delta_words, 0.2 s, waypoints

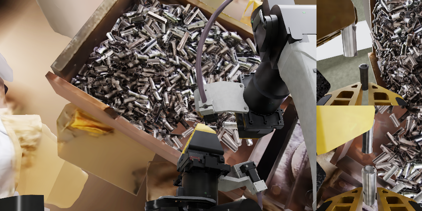R 149 570 194, -11 98 -15, -4 14 99, 14. L 75 570 181, 9 18 98, -22 96 -16, 5. Camera 702, 0 93 37, 100 0 0

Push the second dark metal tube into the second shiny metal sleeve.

R right 0 ccw 1 close 14 L left 1 up 12 tipaway 1 ccw 1 tipright 2 close 5
